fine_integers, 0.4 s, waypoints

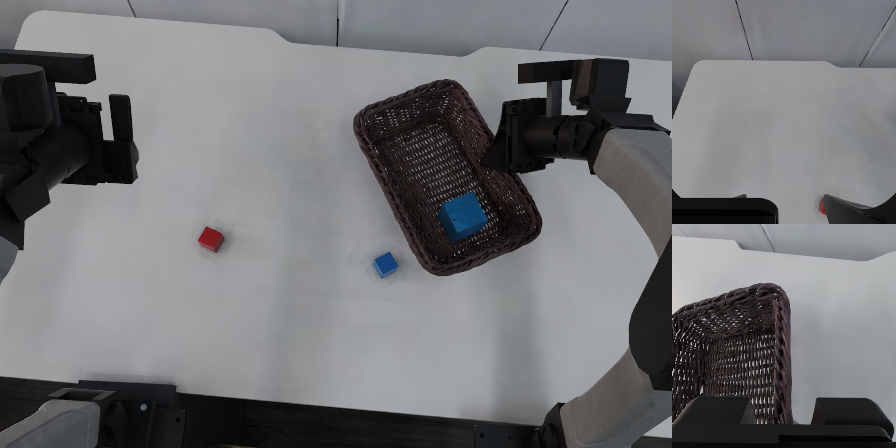R 415 -231 127, 44 50 -75, 37 -86 -35, 12. L 331 301 252, 72 0 -70, -1 -100 -1, 74. Camera 21 1 877, 35 0 -94, 5 -100 2
41486,-23129,12718,-25425,-3713,-7438,1216,33129,30143,25205,-28852,198,-12182,7400

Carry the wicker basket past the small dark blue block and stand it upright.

36750,-36808,12239,-25052,-2887,-7819,0,33125,30146,25192,-28858,197,-12157,7400
